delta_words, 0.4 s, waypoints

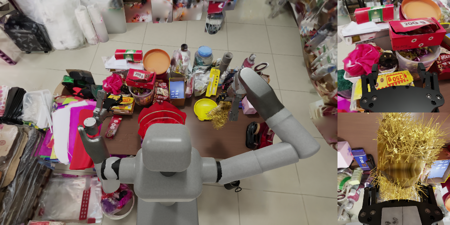R 307 877 540, 1 97 22, -100 0 1, 58. L -314 971 634, 28 27 92, 96 1 -29, 70. Camera 1239, 1 88 47, 100 -1 0

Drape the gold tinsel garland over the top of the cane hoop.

R left 43 up 2 near 8 tipaway 0 close 41
